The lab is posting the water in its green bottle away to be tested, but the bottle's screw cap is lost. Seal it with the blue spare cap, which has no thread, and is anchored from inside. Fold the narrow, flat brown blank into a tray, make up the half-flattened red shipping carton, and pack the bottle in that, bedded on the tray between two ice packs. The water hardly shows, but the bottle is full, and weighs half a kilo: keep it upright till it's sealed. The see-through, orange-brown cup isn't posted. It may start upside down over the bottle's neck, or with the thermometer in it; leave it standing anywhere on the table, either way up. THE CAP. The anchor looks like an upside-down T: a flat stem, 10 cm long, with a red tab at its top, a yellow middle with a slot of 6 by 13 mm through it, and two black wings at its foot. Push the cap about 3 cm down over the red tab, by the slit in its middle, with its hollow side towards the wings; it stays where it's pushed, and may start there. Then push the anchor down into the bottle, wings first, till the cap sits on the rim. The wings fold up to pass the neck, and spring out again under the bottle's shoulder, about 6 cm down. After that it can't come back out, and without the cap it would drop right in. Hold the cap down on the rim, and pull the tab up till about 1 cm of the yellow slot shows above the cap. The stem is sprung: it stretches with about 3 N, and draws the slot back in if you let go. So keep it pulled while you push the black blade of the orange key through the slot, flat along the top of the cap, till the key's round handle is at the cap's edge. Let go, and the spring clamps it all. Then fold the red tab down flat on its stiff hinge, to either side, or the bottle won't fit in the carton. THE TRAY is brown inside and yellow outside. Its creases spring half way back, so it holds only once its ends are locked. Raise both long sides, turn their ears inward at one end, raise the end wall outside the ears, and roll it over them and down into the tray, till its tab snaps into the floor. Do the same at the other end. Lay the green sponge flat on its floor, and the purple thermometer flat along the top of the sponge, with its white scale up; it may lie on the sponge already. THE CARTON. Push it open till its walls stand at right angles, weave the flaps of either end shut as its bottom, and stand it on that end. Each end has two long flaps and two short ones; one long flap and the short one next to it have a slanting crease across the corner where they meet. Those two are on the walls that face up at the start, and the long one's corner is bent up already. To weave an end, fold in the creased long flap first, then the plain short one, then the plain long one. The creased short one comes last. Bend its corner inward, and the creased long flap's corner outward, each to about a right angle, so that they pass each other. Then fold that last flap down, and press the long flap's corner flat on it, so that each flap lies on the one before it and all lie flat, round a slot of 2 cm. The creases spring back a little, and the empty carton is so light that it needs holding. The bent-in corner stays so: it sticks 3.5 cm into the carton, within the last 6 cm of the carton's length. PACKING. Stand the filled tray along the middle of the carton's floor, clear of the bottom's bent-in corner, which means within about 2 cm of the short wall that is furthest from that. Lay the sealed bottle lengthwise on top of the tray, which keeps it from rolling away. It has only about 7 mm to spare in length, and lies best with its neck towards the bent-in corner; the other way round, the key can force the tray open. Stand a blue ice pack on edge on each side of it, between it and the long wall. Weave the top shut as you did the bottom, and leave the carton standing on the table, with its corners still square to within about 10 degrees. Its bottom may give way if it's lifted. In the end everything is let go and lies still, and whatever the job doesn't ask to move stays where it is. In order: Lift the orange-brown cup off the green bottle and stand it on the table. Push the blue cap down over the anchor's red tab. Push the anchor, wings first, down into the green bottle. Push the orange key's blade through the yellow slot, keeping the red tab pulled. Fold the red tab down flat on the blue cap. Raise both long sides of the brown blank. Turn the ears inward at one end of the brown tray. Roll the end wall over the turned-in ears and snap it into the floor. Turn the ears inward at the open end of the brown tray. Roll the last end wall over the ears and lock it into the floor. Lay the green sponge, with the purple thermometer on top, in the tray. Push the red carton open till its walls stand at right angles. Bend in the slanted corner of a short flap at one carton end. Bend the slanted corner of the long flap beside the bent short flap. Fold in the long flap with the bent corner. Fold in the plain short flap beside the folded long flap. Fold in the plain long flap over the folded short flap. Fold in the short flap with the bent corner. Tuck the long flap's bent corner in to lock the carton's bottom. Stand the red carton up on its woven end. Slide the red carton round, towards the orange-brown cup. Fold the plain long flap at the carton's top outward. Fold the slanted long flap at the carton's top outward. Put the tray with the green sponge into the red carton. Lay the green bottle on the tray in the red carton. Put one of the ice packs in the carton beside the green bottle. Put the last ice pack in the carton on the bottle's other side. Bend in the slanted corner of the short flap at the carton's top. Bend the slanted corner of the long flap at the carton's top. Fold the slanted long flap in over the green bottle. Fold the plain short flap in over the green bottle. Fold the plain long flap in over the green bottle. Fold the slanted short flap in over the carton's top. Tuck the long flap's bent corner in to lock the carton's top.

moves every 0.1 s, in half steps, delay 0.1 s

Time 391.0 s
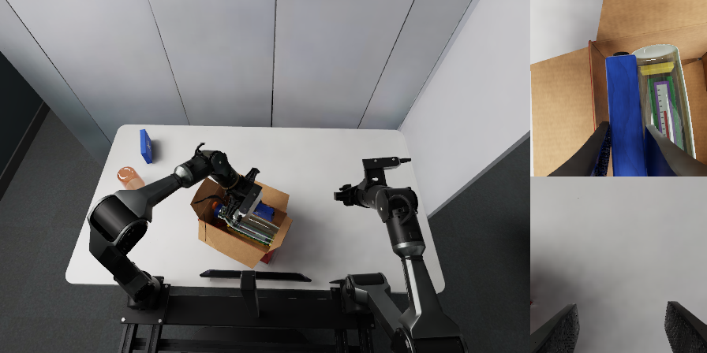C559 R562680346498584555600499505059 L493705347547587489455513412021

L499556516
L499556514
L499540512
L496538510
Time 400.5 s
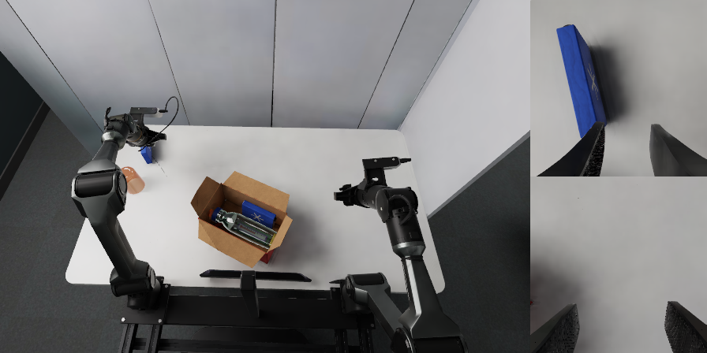C559 R562680346498584555600499505059 L393713414495590543600501509030

L467492518506486500500
L465492518508486500500
L467490518508486500500
L471490515506488502500
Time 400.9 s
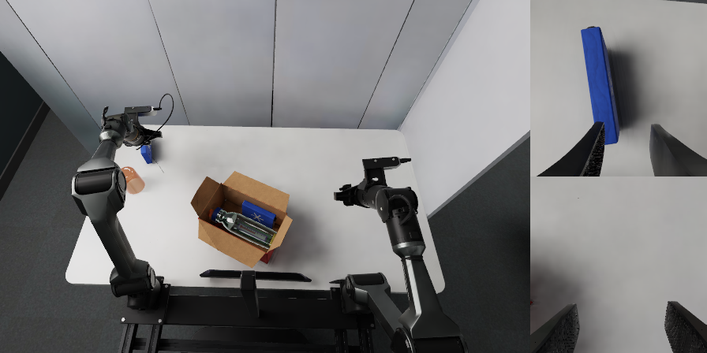C559 R562680346498584555600499505059 L388714416492590543599500517030

L475488515506490502500
L477488513506492502500
L479488513506492500500
L477488513506492500500
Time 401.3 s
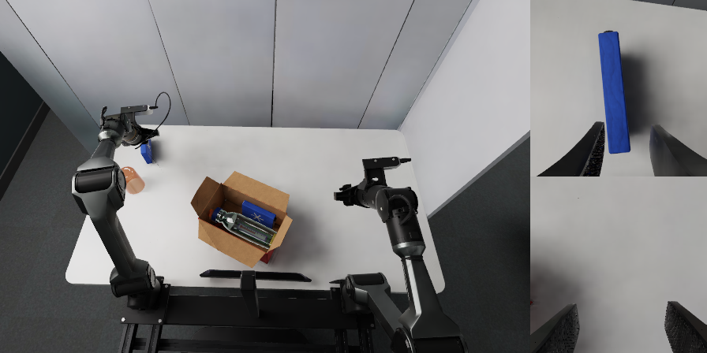C559 R562680346498584555600499505059 L385715417490589544597500523030

L483486511506494500500
L488486509
L492484508
L494484508
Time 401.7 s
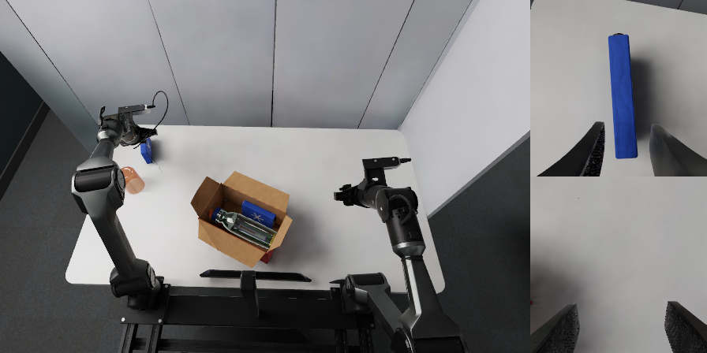C559 R562680346498584555600499505059 L383716418489589544597499525030

L494484506
L494484506
L494484506
L494484506
L494484506
L494484506
L494486506
L496490504
L498492502
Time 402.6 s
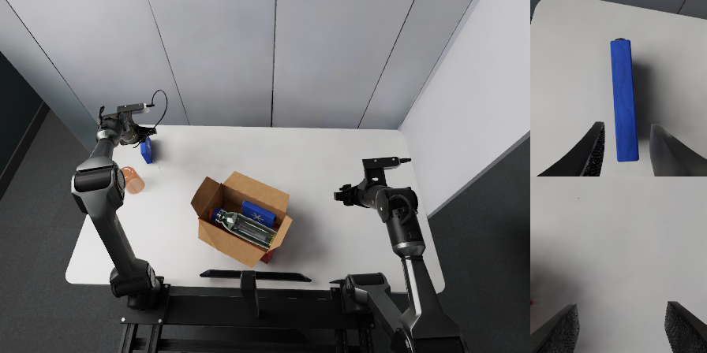C559 R562680346498584555600499505059 L383715419489589545597499526030

L498494502
L500494502
L500494500
L500494500
L500494500
L500494500
L500494500
L500494500
L500494500
L500496500
L500496500
L500496500
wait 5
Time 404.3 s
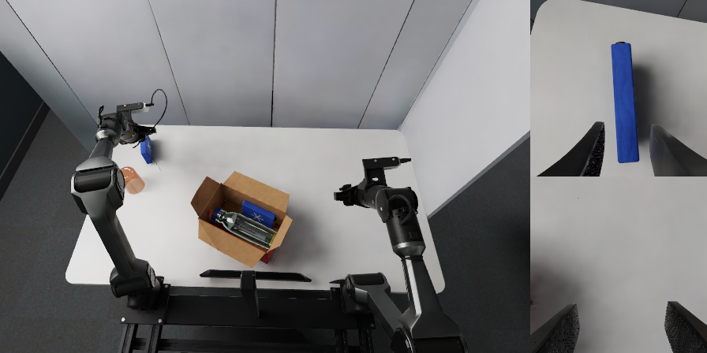C559 R562680346498584555600499505059 L383714419489588546597499526030

L500500500498500500521
L500500500498500500521
L500500500498500500510
L500504498
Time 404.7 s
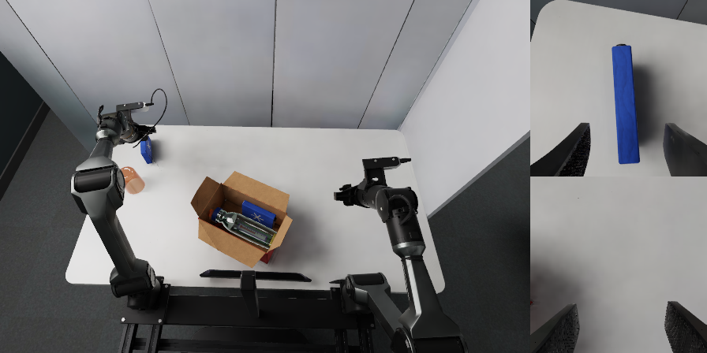C559 R562680346498584555600499505059 L382713419488588546597499526050

L502504498
L502506496
L498530510
L497548520
L495560524
L497556522
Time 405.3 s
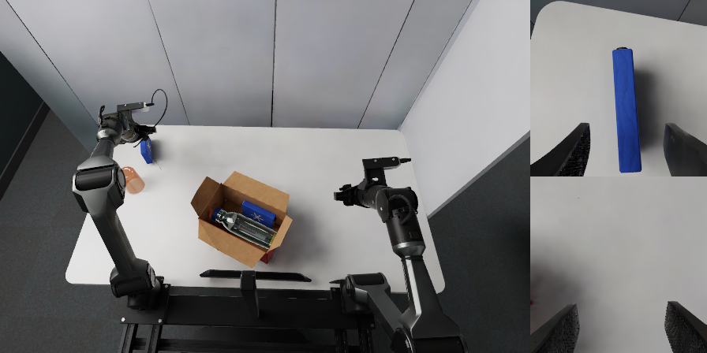C559 R562680346498584555600499505059 L382716421488588546597500526050

L497548520
L499538518
L499532516
L501528512
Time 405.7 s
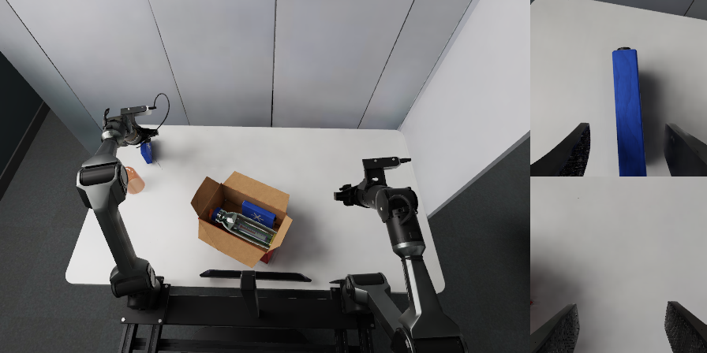C559 R562680346498584555600499505059 L381723424488588545597500526050

L501526512
L501526512
L500526510
L502528510
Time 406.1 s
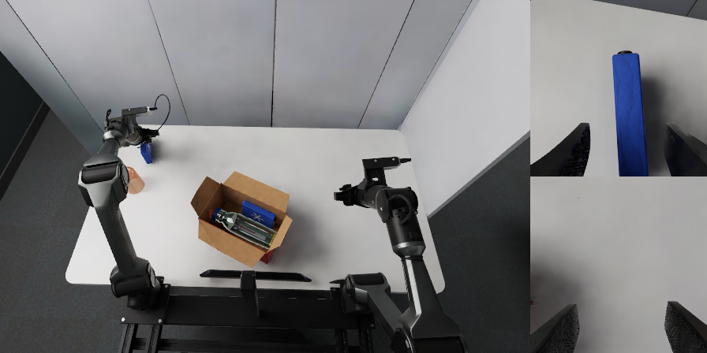C559 R562680346498584555600499505059 L380725425488588545597500526050

L502524508
L502520506
L504514504
L504512504
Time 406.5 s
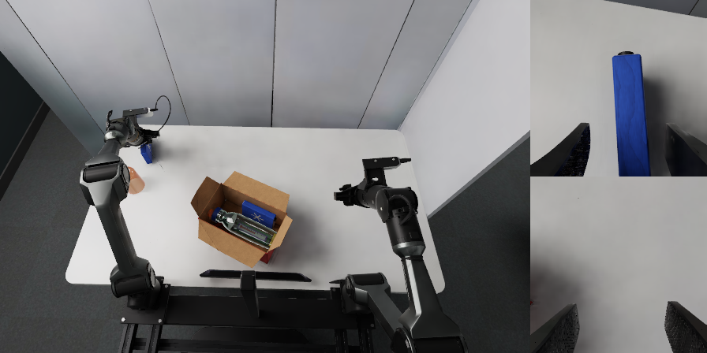C559 R562680346498584555600499505059 L380727426488588545597500526050

L504512502
L504512502
L504512502
L504512502
L504512502
L504512502
L504514500
L504514500
L504514500
L504514500
L506520500
L508522500
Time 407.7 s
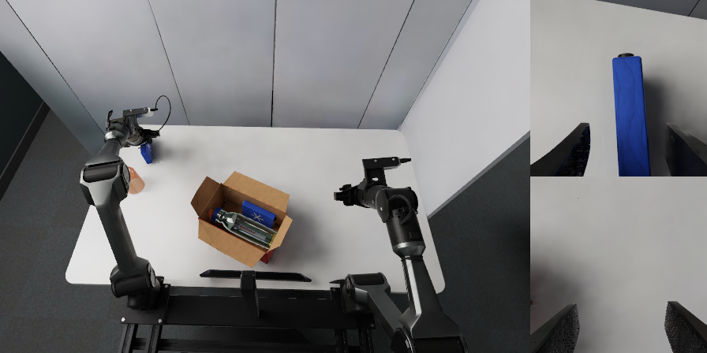C559 R562680346498584555600499505060 L380728426488588545597500526050

L508516500
L508512500
L508512496
L506512496
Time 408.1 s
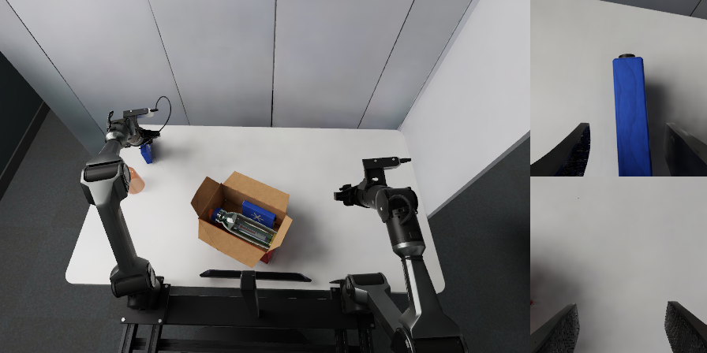C559 R562680346498584555600499505060 L380729427488588546597500526050

L506512496
L506512494
L506510496
L508510496
L508510496
L506510496
L506510494
L506510496
L508512496
L508510496498502500492
L506510496498502500492
L506510494498502500485
L508510494498502500485
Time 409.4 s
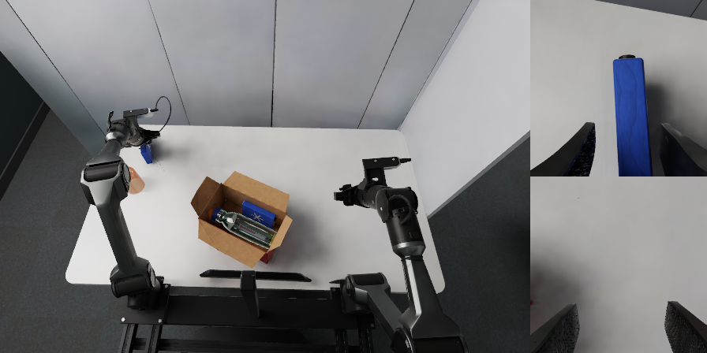C559 R562680346498584555600499505060 L380729427488588546597500526040

L508510494498502500485
L508508496498502500485
L506506496498502500485
L506506496498502500487
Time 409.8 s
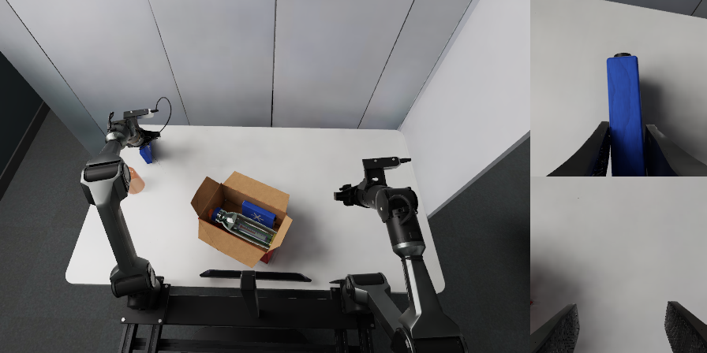C559 R562680346498584555600499505060 L380729427488588546596500526022

L506506496498502500492
L508506496498502500492
L508506496498502500492
L506506496
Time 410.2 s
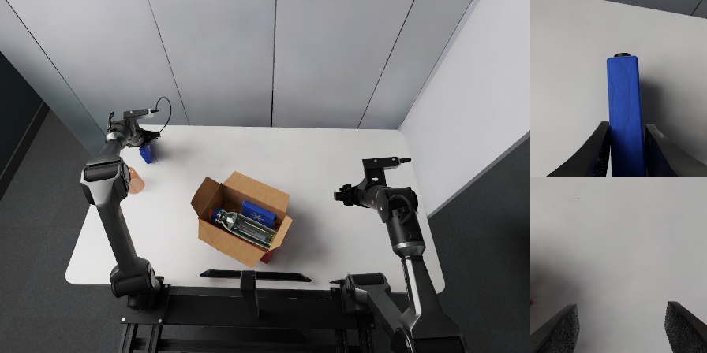C559 R562680346498584555600499505060 L380729427488588546597500526022

L506506496
L506506496
L506506496
L506506496
L506506496
L506506496
L504506496
L504506496
